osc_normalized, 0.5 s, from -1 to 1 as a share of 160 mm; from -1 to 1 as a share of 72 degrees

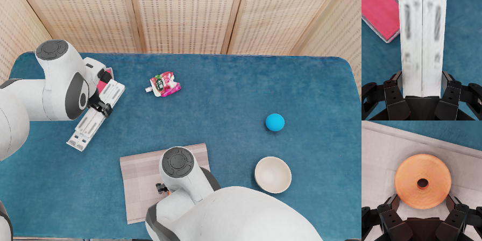R 355 10 18, 0 0 -100, -47 88 0, 76. L 567 301 89, 0 0 -100, -39 -92 0, 59. Camera 246 -2 866, 37 2 -93, 8 -100 1

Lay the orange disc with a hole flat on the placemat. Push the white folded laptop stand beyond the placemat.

[-0.003, -0.009, 0.046, 0.000, 0.000, 0.000, -1.00, 0.015, -0.340, 0.018, 0.001, 0.000, -0.136, 0.55]
